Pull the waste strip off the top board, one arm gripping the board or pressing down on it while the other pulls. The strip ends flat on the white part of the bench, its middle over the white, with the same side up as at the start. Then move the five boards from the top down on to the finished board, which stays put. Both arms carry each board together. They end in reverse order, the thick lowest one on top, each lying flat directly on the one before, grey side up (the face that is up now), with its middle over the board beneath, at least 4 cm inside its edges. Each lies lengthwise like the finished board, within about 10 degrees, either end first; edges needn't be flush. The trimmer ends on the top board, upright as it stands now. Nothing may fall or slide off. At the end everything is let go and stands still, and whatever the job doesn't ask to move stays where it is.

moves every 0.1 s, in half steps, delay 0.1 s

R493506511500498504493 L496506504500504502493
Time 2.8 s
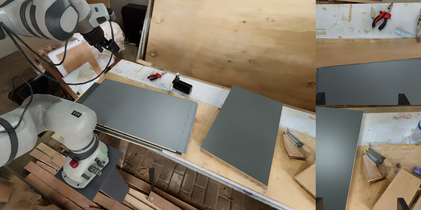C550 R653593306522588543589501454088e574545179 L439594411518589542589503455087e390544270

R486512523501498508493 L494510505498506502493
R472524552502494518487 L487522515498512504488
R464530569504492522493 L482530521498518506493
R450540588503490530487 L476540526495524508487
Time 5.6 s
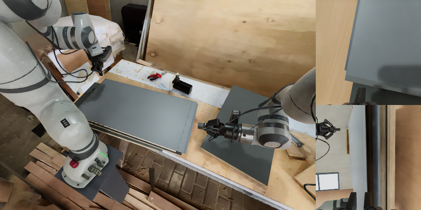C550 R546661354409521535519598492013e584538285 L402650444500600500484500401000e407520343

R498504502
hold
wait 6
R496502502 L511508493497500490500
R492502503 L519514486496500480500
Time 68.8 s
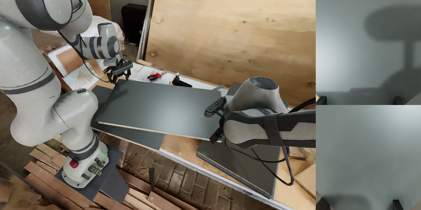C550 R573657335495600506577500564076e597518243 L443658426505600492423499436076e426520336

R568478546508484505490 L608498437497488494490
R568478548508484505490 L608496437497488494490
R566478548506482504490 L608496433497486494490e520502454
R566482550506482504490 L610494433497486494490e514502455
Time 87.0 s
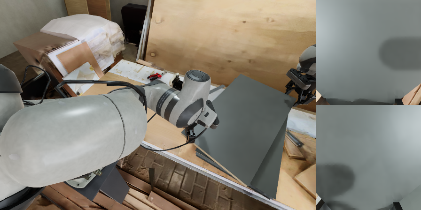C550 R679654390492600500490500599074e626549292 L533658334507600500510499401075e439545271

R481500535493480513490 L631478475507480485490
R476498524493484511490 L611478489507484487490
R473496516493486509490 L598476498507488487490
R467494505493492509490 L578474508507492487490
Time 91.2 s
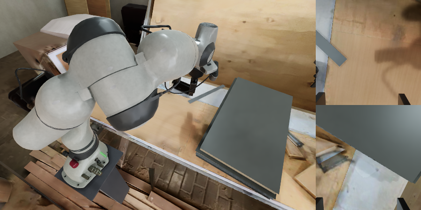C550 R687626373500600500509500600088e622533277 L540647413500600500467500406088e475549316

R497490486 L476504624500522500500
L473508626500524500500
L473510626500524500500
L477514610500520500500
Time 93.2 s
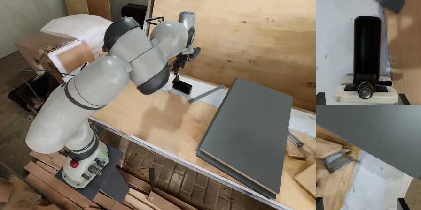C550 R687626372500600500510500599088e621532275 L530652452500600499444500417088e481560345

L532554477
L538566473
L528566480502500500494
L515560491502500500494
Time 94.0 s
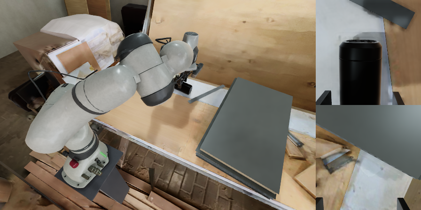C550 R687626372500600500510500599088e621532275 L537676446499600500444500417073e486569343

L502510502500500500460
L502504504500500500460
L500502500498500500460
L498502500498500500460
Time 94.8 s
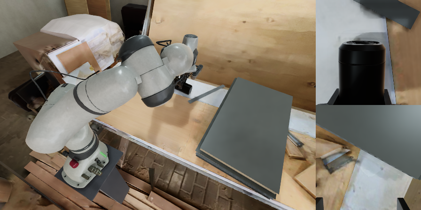C550 R687626372500600500510500599088e621532275 L537676446500600500444500417052e486569344

L502434500
L500446500
L498476502
L500490502
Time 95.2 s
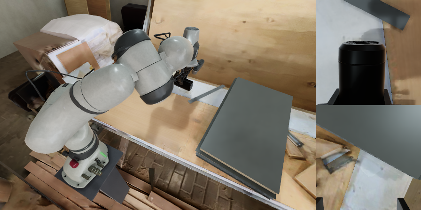C550 R687626372500600500510500599088e621532275 L537667446500600500444500417052e484566342

L502492502
L504490504
L504488504
L504488504
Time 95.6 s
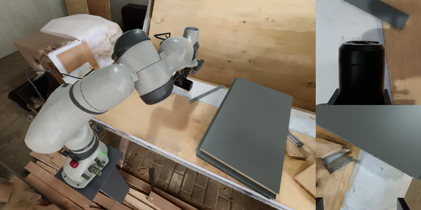C550 R687626372500600500510500599088e621532275 L537667446500600500444500417052e484566342

L502492502
hold
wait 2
L507486487
L516476473
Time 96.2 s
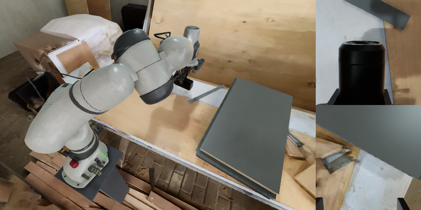C550 R687626372500600500510500599088e621532275 L539664445500600501444500417052e484564340

L533452441
L543438421
L550426408
L550424408
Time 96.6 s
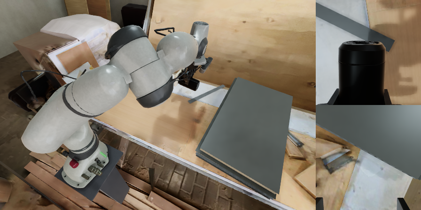C550 R687626372500600500510500599088e621532275 L547653430500600501443501418052e482559332

L550426412
L550428410
L554444404
L558460401
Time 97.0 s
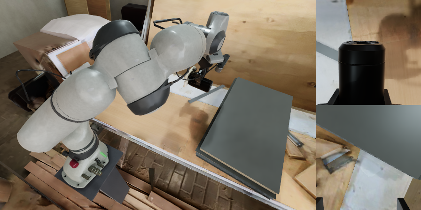C550 R687626372500600500510500599088e621532275 L558638411500600500444500417052e479553321

L563486395
L565498393
L567504391
L569504391
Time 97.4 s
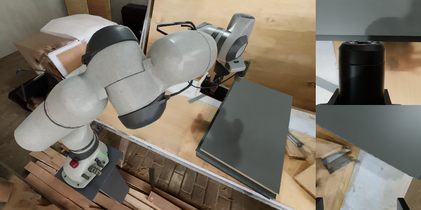C550 R687626372500600500510500599088e621532275 L574636384500600501444501417052e478554311

L569502391
L567502391
L569504391
L569506391
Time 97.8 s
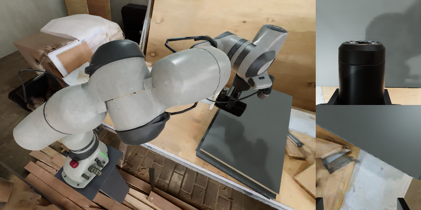C550 R687626372500600500510500599088e621532275 L587637360500600501444501417052e480559306

L560514409
L551522422
L536532451
L527536466
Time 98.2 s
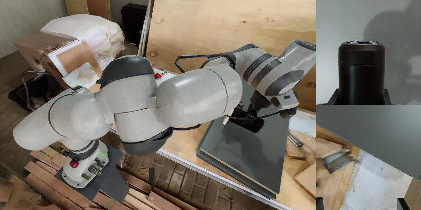C550 R687626372500600500510500599088e621532275 L596641346500600501444501417052e483565304

L513532485
L511526493
L506518497498500500536
L504514498498500500536
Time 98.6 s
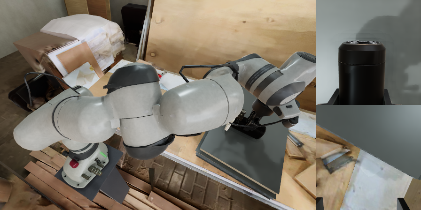C550 R687626372500600500510500599088e621532275 L598646344499600501444501417056e484568304

L504510500498500500536
L500514498498500500528
L500510498498500500519
L502500498498500500510
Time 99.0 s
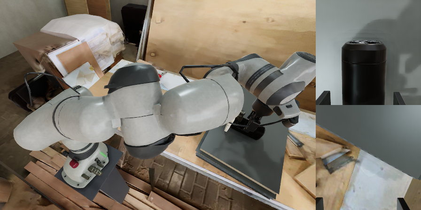C550 R687626372500600500510500599088e621532275 L598645344500600501444501417088e484568305

L500468496
L498444496
L488420497
L480416498
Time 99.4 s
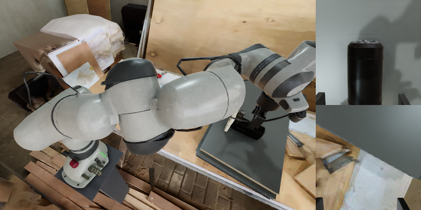C550 R687626372500600500510500599088e621532275 L597630344500600501444501417089e482562306

L468416495
L461418491
L467444491
L478468494
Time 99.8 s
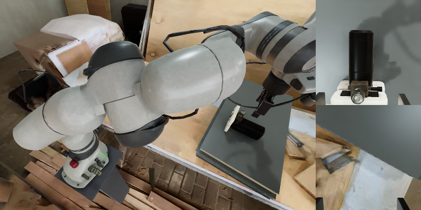C550 R687626372500600500510500599088e621532275 L590612343500600501444500417089e478556306

L494500499
L500512498
L500514496
L500514496
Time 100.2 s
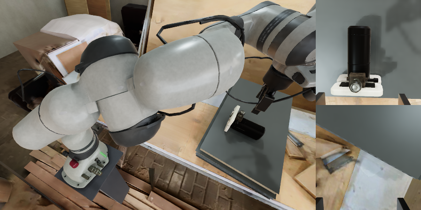C550 R687626372500600500510500599088e621532275 L589611343500600501444500417089e477554305

L502512496
L504508498
L502506500
hold
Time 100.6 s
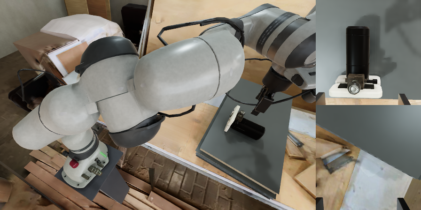C550 R687626372500600500510500599088e621532275 L589612343500600500444500417089e477554305

hold
hold
hold
hold
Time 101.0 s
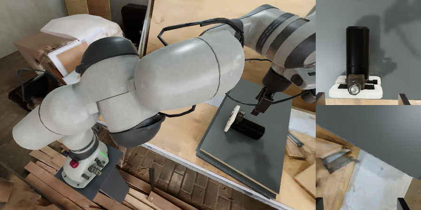C550 R687626372500600500510500599088e621532275 L589612343500600500444500417089e477554305

hold
hold
hold
hold
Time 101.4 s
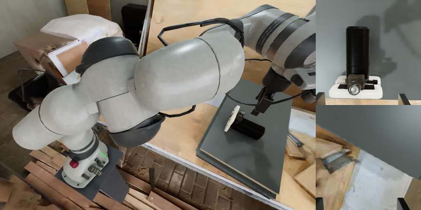C550 R687626372500600500510500599088e621532275 L589613343500600500444500417089e477554305

hold
hold
hold
hold
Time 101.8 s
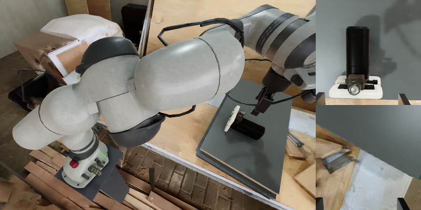C550 R687626372500600500510500599088e621532275 L589613343500600500444500417089e477554305

hold
hold
hold
hold
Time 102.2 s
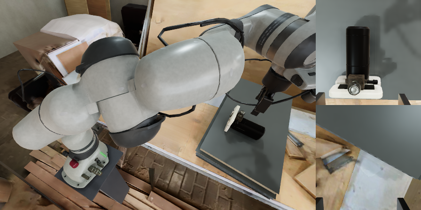C550 R687626372500600500510500599088e621532275 L589613343500600500444500417089e477554305

done
